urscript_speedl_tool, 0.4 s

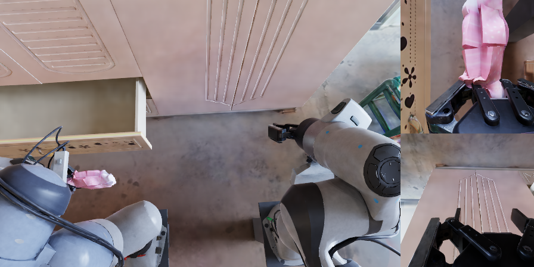R 234 639 232, -4 86 50, -100 0 -8, 88. L -474 992 130, 32 95 2, 9 -1 -100, 30. Camera 1445, -1 95 31, 100 1 0

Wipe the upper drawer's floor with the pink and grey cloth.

speedl(in_tool([0.000, 0.000, 0.000, 0.00, 0.00, 0.00]), a=5) # right
rq_move(1) # right
speedl(in_tool([-0.067, 0.009, 0.127, 0.00, 0.00, 0.00]), a=5) # left
rq_move(254) # left
